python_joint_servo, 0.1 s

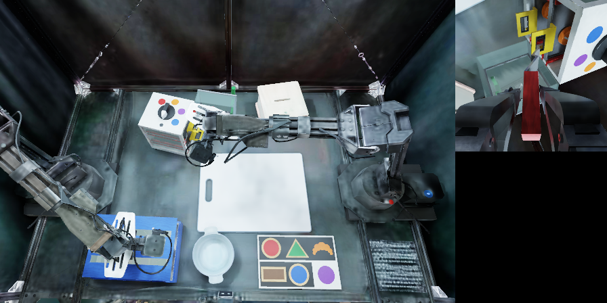R joints -5 24 -19 -37 69 -64, 169 53 212, 57 22 -79, 23 88 41, 15. L joints -41 -6 35 1 62 -40, -184 267 101, 1 2 -100, 100 -3 1, 16. Camera -255 -14 878, 42 1 -91, 1 -100 -1
right.servo_j([-0.085, 0.414, -0.336, -0.640, 1.212, -1.123])
right.gripper.move(0.015)
left.servo_j([-0.713, -0.100, 0.602, 0.011, 1.078, -0.705])
left.gripper.move(0.016)

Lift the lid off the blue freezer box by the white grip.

right.gripper.move(0.000)
left.servo_j([-0.714, -0.122, 0.570, 0.013, 1.108, -0.714])
left.gripper.move(0.000)
